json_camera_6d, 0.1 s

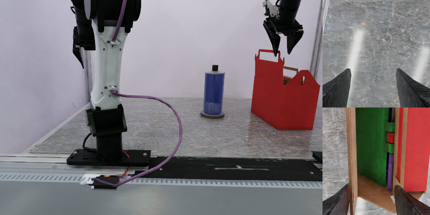R 413 -196 834, 11 65 75, 99 -13 -3, 42. L -236 -148 809, -14 58 80, 98 -5 21, 44. Camera 300, 0 -96 -26
{"right": {"position": [0.413, -0.196, 0.834], "rotation": [-0.084, -0.749, 0.657, 0.991, -0.134, -0.026], "gripper": 0.042}, "left": {"position": [-0.236, -0.148, 0.809], "rotation": [-0.159, -0.815, 0.558, 0.977, -0.048, 0.208], "gripper": 0.044}}

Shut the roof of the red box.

{"right": {"position": [0.417, -0.197, 0.835], "rotation": [-0.078, -0.767, 0.637, 0.997, -0.073, 0.035], "gripper": 0.042}, "left": {"position": [-0.235, -0.148, 0.809], "rotation": [-0.159, -0.814, 0.558, 0.977, -0.049, 0.207], "gripper": 0.044}}
